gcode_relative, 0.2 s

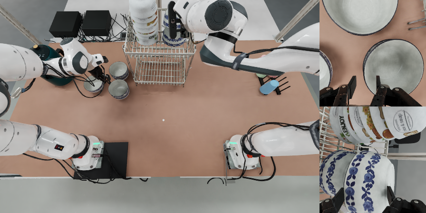R 572 -80 506, 80 17 -57, 56 10 82, 76. L 444 419 144, -5 -17 -98, -32 -93 18, 40. Camera -55 18 936, 36 1 -93, -1 -100 -2

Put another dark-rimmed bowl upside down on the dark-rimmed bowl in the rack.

T1 G91 G1 X1.4 Y0.9 Z-5.6 A0.3 B-1.2 C0.2 S36.6
T2 G91 G1 X-0.2 Y-0.6 Z0.3 A0.0 B0.0 C0.0 S40.3
